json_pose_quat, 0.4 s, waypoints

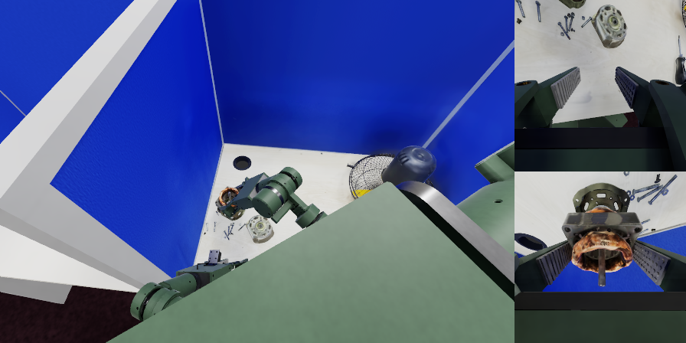R 504 -153 77, 49 29 -82, -52 86 0, 77. L 303 -77 79, 18 -50 -85, -54 -77 34, 56. Base. Head -30 55. Camera 106 -34 828, 50 -29 -82, -49 -87 1
{"right": {"position": [0.504, -0.153, 0.077], "rotation": [0.289, -0.256, 0.919, 0.080], "gripper": 0.077}, "left": {"position": [0.303, -0.077, 0.079], "rotation": [0.225, 0.928, -0.251, 0.156], "gripper": 0.056}, "base": [0.000, 0.000, 0.000], "head": [-0.521, 0.960]}

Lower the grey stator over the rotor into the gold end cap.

{"right": {"position": [0.504, -0.152, 0.057], "rotation": [0.288, -0.255, 0.920, 0.080], "gripper": 0.066}, "left": {"position": [0.303, -0.077, 0.080]}, "head": [-0.521, 0.958]}
